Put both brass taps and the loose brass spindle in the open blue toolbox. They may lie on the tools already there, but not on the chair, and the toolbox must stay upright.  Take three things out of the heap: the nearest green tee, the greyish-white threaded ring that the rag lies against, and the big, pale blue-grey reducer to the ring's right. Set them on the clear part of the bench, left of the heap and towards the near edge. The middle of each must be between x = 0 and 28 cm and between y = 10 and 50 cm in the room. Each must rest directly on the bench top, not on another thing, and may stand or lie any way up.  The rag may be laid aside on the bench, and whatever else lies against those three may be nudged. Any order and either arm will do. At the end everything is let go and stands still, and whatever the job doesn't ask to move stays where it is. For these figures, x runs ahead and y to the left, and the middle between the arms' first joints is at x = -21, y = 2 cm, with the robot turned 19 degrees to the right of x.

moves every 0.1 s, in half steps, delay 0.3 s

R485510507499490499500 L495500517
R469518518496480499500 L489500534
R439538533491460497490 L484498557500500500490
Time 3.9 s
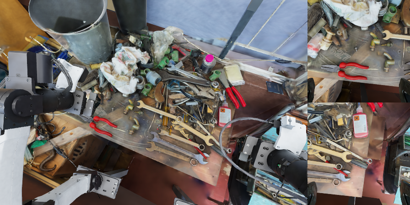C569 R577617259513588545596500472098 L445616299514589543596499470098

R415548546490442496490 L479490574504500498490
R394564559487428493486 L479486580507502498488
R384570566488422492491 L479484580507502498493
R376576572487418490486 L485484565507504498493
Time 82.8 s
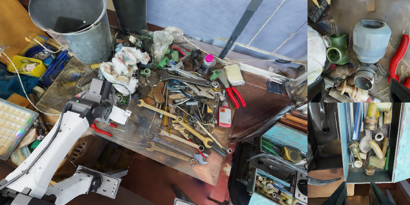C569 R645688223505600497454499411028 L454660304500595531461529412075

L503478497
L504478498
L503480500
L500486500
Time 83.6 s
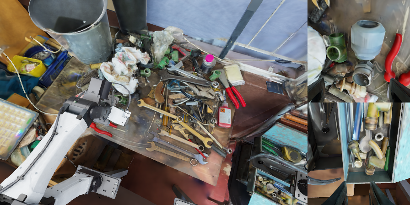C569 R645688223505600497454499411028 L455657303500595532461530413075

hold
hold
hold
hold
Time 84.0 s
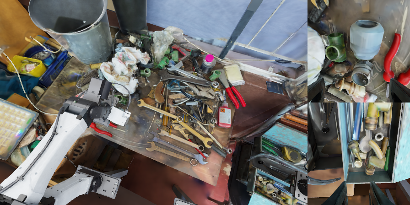C569 R645688223505600497454499411028 L454658302500595532461529412075

hold
hold
hold
hold
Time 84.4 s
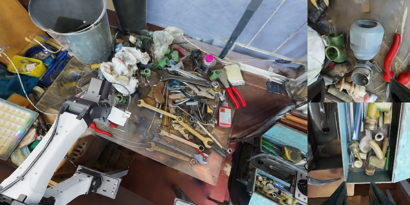C569 R645688223505600497454499411028 L455658302500595532461529412075

hold
hold
hold
hold
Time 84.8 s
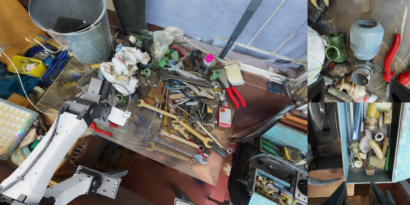C569 R645688223505600497454499411028 L455658302500595532461529412075

done
